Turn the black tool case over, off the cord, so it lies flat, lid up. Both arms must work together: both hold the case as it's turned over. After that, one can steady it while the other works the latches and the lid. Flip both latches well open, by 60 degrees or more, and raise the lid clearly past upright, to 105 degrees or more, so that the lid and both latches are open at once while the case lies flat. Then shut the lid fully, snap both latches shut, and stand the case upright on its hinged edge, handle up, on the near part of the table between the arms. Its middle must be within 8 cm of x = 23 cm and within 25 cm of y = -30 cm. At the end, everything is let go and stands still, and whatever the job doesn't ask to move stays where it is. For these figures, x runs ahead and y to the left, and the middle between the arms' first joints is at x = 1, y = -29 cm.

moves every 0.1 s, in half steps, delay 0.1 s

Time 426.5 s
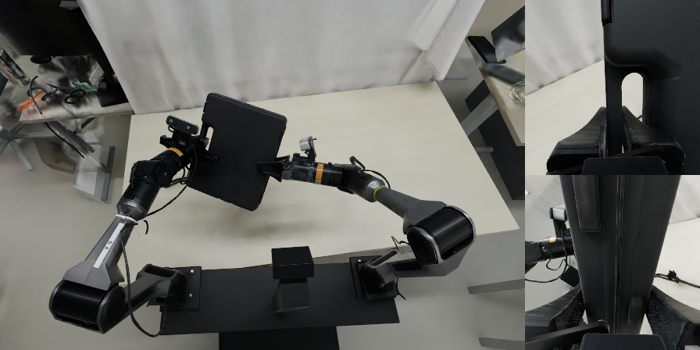C563 R500668338403509523522572565059 L459667358527557578593506463015

R494466504548496502490 L485456489544494500490
R492462502548496502490 L483456485542494500490
R490460499548496502490 L481458481542494500490
R488458497548496504490 L479460477542494500490
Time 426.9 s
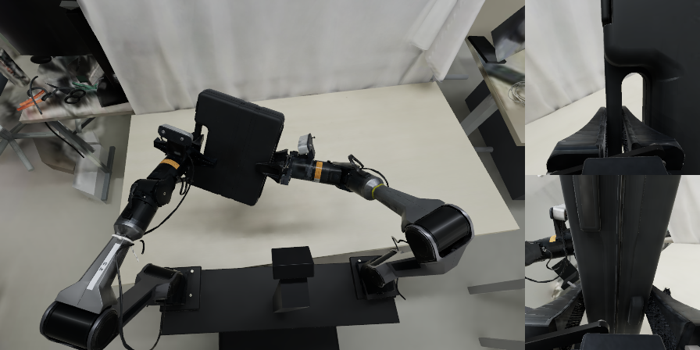C563 R499665338402504522520554581059 L457660356525536590594513469015

R488454495550496505490 L477460473542492500490
R486452491550496505490 L476462469542492500490
R487448489550496505490 L476462465542492502490
R487446487550496505490 L474466461542492502490
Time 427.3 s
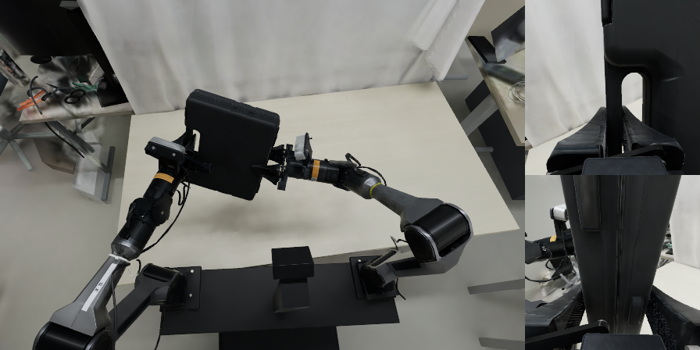C563 R496661337402501519518536592059 L455654352522516596595518475015

R485444485550496507490 L474468457540492502490
R485442481550496507490 L474472453540492500490
R483438477550496507490 L475474449540492502490
R483436473550494507490 L473476445540492502490
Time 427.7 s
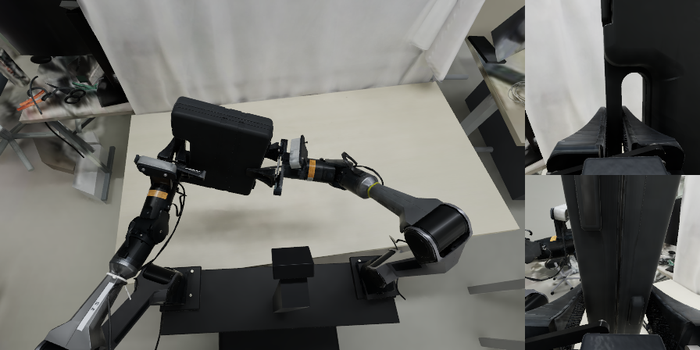C563 R492657333401497514513510599059 L450647343517490598596522485015

R483434471550496507490 L473480443540492502490
R484434469546496506490 L475484443538492502490
R486436469542496506490 L479488447532494502490
R489438473536496508490 L482494455526494503490
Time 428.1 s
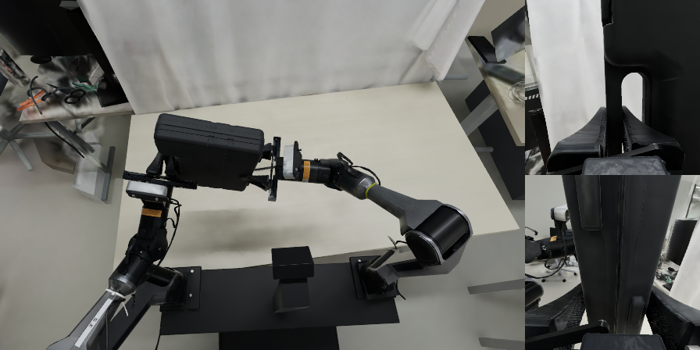C563 R488653328400496508509487599059 L445642334512468594597522495015

R493442478530498510490 L488500463520494503490
R497446482526498509490 L491504472516496503490
R499448484522500509490 L495508478512496505490
R501448488518500509490 L495510484508498502490
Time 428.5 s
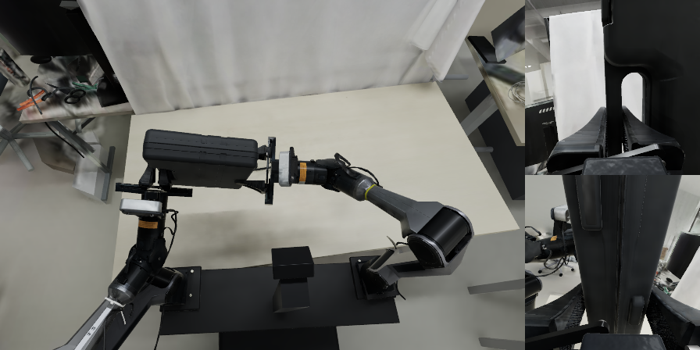C563 R485650325400496505506474596059 L442639327509456589598522500015

R503448488517500511490 L497510484508498504490
R503450490515500511490 L497510486508498504490
R503450490515500511490 L499508486508498504490
R505450490515500511490 L499508486506498502490
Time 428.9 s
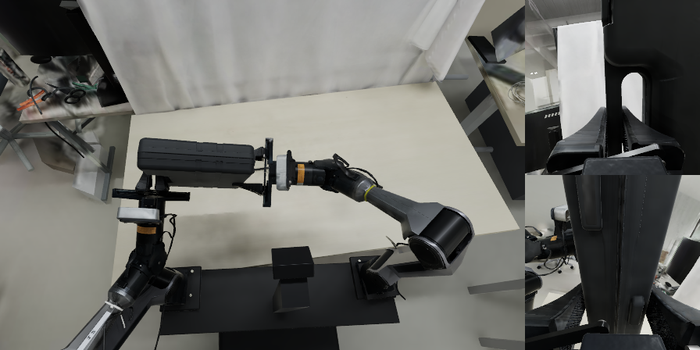C563 R484649323400497503504468595059 L441638324508451587598521503015

R506452494511500511490 L500510492
R508454498507502510490 L502512498
R508454500505502510490 L502512502
R508456500505502510490 L502514502
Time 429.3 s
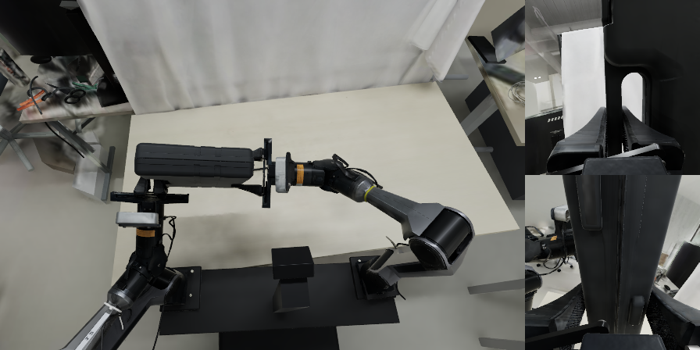C563 R484649322400497502503465594059 L440638322507448585598521504015

R508456500505502510490 L502514502
R508456500505502510490 L504514502
R510456501505502510490 L504514502
R510456501505502510490 L506514502
R510460503505502510490 L504514504
R510460503503502510490 L504514504
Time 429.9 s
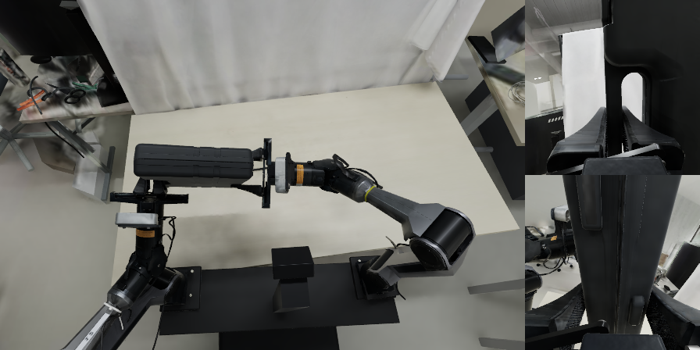C563 R483648321400497502503465594059 L440637322507447585598520505015

R508460502503502510490 L506516504
R508462502503502510490 L506516504496502504515
R510462503503502510490 L504516504498500504515
R510462503503502510490 L506516506496500506511
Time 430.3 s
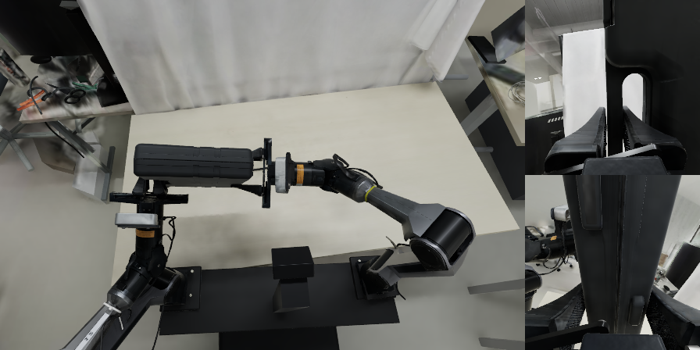C563 R484648322400497503504464593059 L439637322506447584598518505022

R506460494503498512490 L510520509493500510500
R506460492503498512490 L512522509493500512500
R506460492503498512490 L512522509493500512500
R505442516501498512490 L512522509493500512500
